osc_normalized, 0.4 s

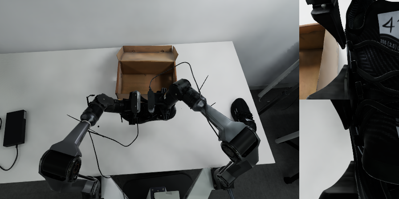R 295 -29 180, 6 29 -96, 100 -4 5, 80. L 290 35 188, 8 -77 -63, -98 6 -21, 79. Camera -28 33 963, 43 -3 -90, -7 -100 0

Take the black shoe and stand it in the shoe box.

[0.001, 0.005, 0.012, 0.005, -0.006, 0.008, -1.00, 0.004, 0.004, -0.017, 0.015, -0.010, -0.003, 0.23]
